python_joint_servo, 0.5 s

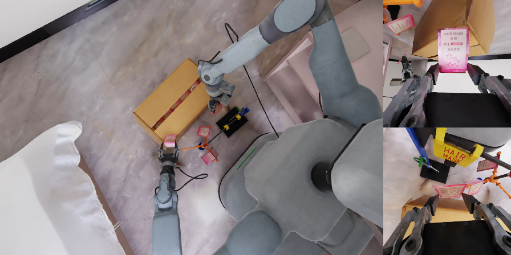R joints 48 76 -121 95 -7 40 -21, 347 -92 272, -30 11 -95, -19 97 17, 58. L joints 6 -5 75 -111 117 12 -6, 411 209 313, 58 -63 -51, 71 70 -6, 59. Camera 289 177 1285, 9 -10 -99, -75 -66 0
right.servo_j([0.837, 1.322, -2.109, 1.650, -0.126, 0.705, -0.374])
right.gripper.move(0.058)
left.servo_j([0.104, -0.093, 1.311, -1.944, 2.050, 0.207, -0.113])
left.gripper.move(0.059)

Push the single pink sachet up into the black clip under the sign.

right.servo_j([0.706, 1.370, -2.111, 1.505, 0.119, 0.739, -0.560])
right.gripper.move(0.018)
left.servo_j([0.283, -0.115, 1.450, -2.055, 2.364, 0.464, 0.356])
left.gripper.move(0.049)
